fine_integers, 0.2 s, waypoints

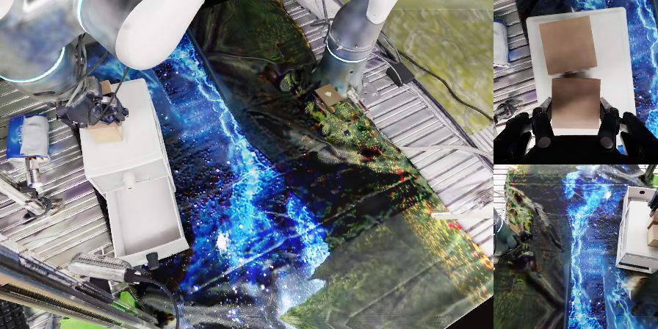R 669 -10 244, -9 -24 -97, -95 31 1, 57. Camera 614 504 895, -24 -39 -89, -88 47 3
66892,-960,24394,17185,-23579,2189,5736

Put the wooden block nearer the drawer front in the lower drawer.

67172,-776,26710,17131,-23726,2217,1696
